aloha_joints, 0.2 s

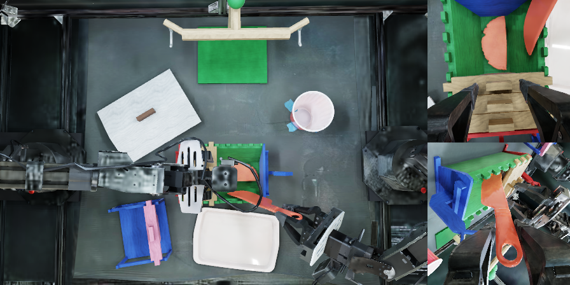R joints 47 -12 46 -72 60 -12, -100 -133 172, 36 78 -52, -37 63 68, 21. L joints -3 3 19 2 39 -5, -17 27 120, 0 -44 -90, -100 0 0, 50. Camera 5 0 900, 7 2 -100, -1 -100 -2
[-0.049, 0.054, 0.338, 0.032, 0.689, -0.083, 0.79, 0.826, -0.206, 0.802, -1.249, 1.043, -0.207, 0.33]

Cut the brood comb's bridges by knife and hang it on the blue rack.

[-0.048, 0.072, 0.343, 0.031, 0.678, -0.087, 0.78, 0.803, -0.182, 0.808, -1.271, 1.018, -0.179, 0.00]
